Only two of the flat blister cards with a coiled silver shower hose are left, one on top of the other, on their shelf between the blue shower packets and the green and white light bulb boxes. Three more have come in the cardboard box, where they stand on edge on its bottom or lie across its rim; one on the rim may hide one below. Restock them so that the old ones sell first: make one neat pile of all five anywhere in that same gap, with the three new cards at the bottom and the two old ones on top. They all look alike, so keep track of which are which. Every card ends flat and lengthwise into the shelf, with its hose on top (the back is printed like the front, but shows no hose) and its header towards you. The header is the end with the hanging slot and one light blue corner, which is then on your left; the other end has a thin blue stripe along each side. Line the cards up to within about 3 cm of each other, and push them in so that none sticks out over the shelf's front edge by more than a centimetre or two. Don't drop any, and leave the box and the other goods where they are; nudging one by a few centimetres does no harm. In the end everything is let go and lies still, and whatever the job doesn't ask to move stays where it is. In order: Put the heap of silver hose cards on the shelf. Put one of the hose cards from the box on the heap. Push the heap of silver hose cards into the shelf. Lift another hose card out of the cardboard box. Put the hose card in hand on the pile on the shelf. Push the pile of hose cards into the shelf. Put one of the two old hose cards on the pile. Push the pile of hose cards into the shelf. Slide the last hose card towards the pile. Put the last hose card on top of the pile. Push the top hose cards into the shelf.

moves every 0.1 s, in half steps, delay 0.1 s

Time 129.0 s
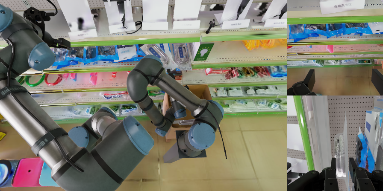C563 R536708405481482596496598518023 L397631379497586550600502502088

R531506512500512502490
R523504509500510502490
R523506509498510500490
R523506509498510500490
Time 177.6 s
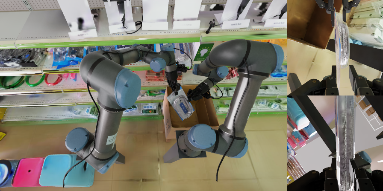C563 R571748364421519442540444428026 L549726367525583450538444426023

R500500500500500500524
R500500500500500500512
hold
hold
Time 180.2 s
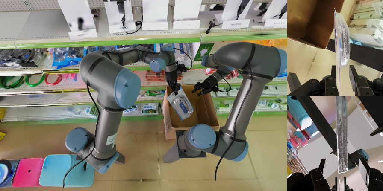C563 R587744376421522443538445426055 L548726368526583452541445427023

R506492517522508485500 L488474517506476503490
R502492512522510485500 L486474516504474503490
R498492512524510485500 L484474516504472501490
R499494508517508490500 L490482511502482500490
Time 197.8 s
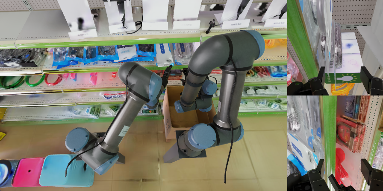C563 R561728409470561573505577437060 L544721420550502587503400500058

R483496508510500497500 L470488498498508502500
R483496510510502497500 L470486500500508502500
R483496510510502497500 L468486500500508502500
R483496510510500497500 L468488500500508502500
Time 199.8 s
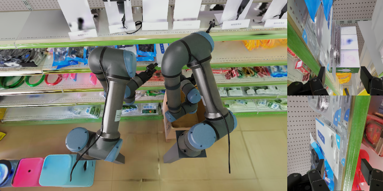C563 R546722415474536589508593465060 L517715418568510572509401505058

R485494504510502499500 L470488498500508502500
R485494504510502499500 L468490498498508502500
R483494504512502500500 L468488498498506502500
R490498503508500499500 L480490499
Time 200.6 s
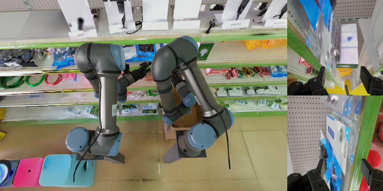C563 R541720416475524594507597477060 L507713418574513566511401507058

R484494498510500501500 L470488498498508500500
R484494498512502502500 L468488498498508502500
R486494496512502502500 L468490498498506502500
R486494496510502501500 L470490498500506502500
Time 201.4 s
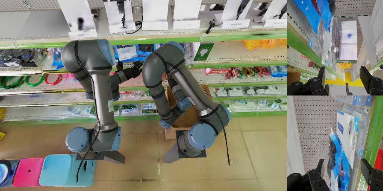C563 R536717414475513596504599488060 L497710417579515559513401508058

R491496495506502503500 L482492498
R493496495506500501500 L482492498500504500500
R493498495506500501500 L484492500
R495500495 L486494500500504500500
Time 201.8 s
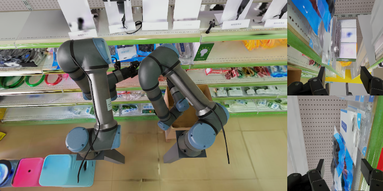C563 R534716413476508597503600492060 L494710417581515557513401508058

R495500495504500501500 L488494498
R495498495 L490494499
R496498497504502501500 L490494499500502500500
R496498497 L492496499
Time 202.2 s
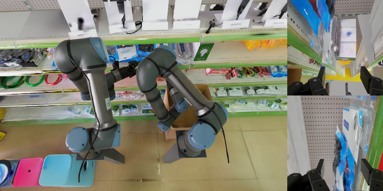C563 R533716413476506597502600495060 L491709417582515556513401508058

R496500497504502503500 L492494499
R496500497 L492494499
R498500498 L492494499500502500500
R498500498502500500500 L494496499
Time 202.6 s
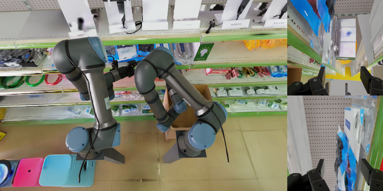C563 R532716412476504597501600496060 L490709417582515555513401508058

R498498498 L496496499
L496496499
R498500498 L494496499502502500500
R498498498502500500500 L494496499
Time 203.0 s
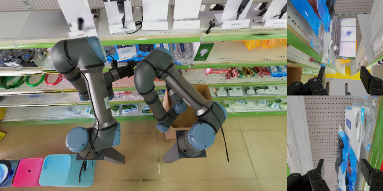C563 R532715412476503597501600497060 L489708416583515554513401508058

L494496499
R498500498 L496496499
R498500498502500500500 L496496499500502500500
R498500498 L496496499
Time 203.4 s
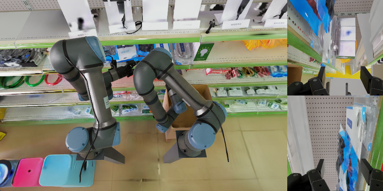C563 R531715412476502597501600498060 L488708416583515554513401508058

R498500500504500501500 L494496499
L496496499
L498496500
hold
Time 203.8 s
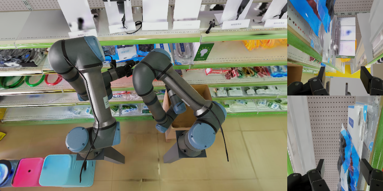C563 R531715411476500597500600500060 L487708416584515553513401508058

hold
hold
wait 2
R505508507
R508518513
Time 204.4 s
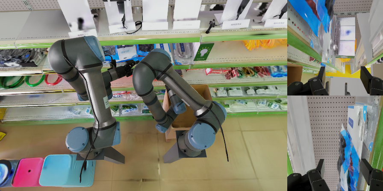C563 R531715411476500597500600500060 L487708416584515553513401508058

R511524520
R511524520
R511524520
R511524520
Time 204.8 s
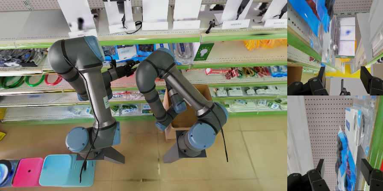C563 R533719415476500597500600500060 L487708416584515553513401508058

R510524519
R511524520
R511524520
R511524522
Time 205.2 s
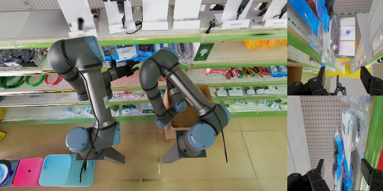C563 R535723418476500597500600500060 L487708416584515553513401508058

R509522521
R510524519
R510518515
R503514521
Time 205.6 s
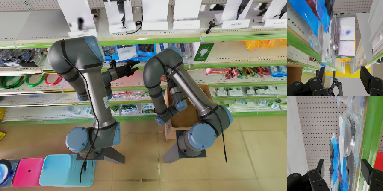C563 R537727422476500597501600500060 L487708416584515553513401508058

R499508526
R496506532
R496504532
R496502528
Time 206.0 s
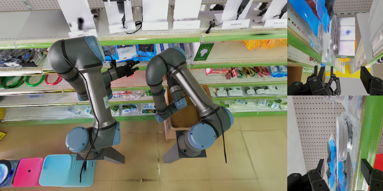C563 R537729427476500597501600500060 L487708416584515553513401508058

R494500527
R494498529
R492498531
R492498531
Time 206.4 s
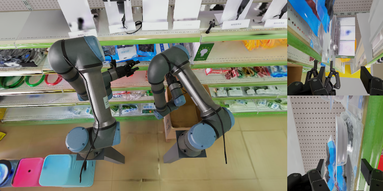C563 R536730432476500597501600500060 L487708416584515553513401508058

R492498527
R496498516500500502460
R499498506500500502460
R500498500500500502460
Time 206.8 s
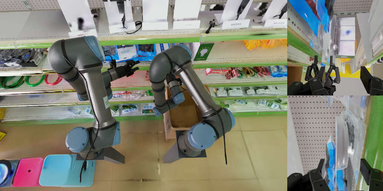C563 R535730436476500597500600500050 L487708416584515553513401508058

R500498500500500500460
R500498500500500500472
R500498500500500500476
R500498500500500500476
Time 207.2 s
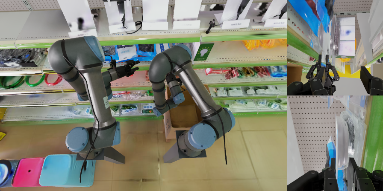C563 R535730436476500597500600500024 L487708416584515553513401508058

R500498500500500500476
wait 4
R501490494502502498490
R502480488504502497490
R502470482507502495490
R504470482507502495490
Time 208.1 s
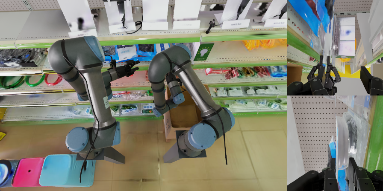C563 R535728435477499597502600502023 L487708416584515553513401508058

R504470482507502495490
R504474484504502497490
R501482480512506489490
R498490473520510485490
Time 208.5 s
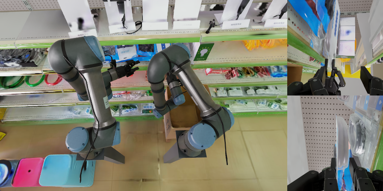C563 R536723431479496598505600505023 L487708416584515553513401508058

R496496473523510481490
R498502471524510483490
R496504471526512483490
R495506475522510489490
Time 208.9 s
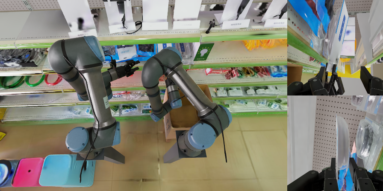C563 R535721427484483597517597519023 L487708416584515553513401508058

R495510479523510491490
R497514477527512494490
R495516479527512494490
R496518481523510495490
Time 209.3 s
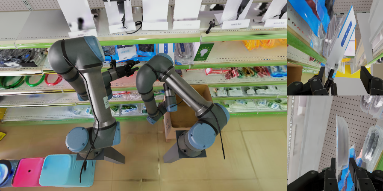C563 R534723422490468594524591533023 L487708416584515553513401508058

R494522483525510495490
R494526483527512498490
R494526485525514497490
R496528485525514497490
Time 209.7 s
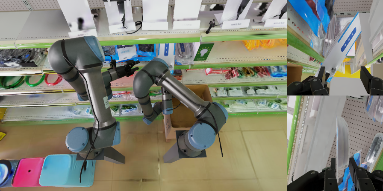C563 R533727419496453588529584546023 L487708416584515553513401508058

R494530485525514497490
R495520489516508498490
R495520489514510498490
R497522490519512496490
